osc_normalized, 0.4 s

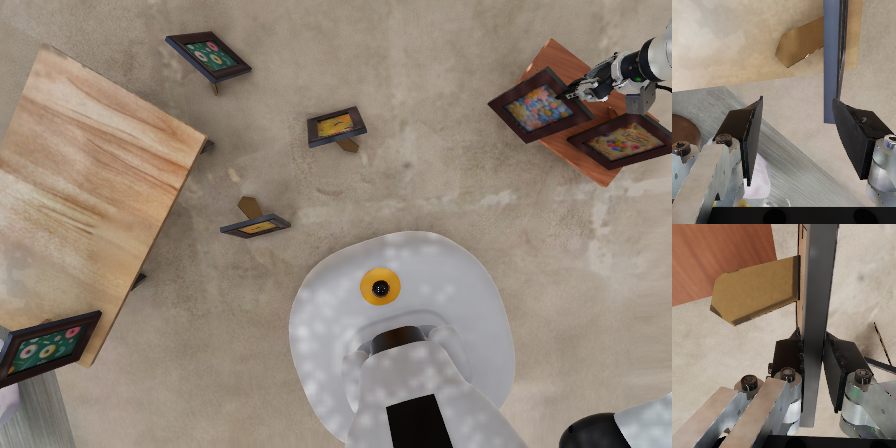R 409 -463 318, -8 36 -93, -45 82 35, 13. L 290 774 538, -13 3 -99, -81 -59 9, 44. Camera 467 -19 1162, -20 8 -98, -31 -95 -1

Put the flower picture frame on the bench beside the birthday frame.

[-0.143, -0.106, 0.024, -0.020, 0.007, 0.253, 1.00, 0.000, 0.000, 0.000, 0.000, 0.000, 0.000, 0.04]
